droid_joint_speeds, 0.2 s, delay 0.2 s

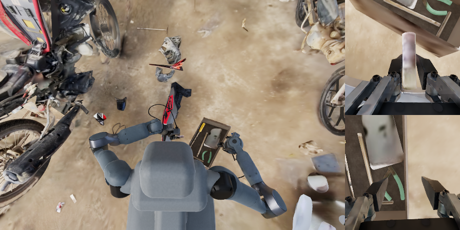R joints -92 36 33 113 120 -38 62, 270 -384 165, 13 3 -99, -52 -85 -9, 56. L joints 17 -52 53 -98 -27 36 30, 351 -54 183, 0 -55 -83, -100 -4 3, 20. Camera -28 -19 1522, 39 1 -92, 1 -100 -1

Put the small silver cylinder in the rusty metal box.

[0.00, 0.00, 0.00, 0.00, 0.00, 0.00, 0.00, 0.46, -0.16, -0.69, 0.20, 0.58, 0.12, -0.24, 0.29, 1.00]
